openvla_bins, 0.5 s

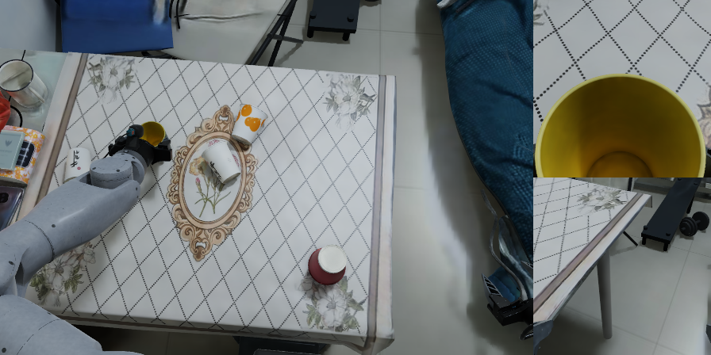R 459 182 877, -23 -56 79, 96 -27 8, 81. L -278 -91 1110, 6 -45 89, 100 8 -3, 69. Camera 1095, 0 -34 -94

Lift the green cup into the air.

128 128 128 128 128 128 250 146 125 92 126 150 118 180
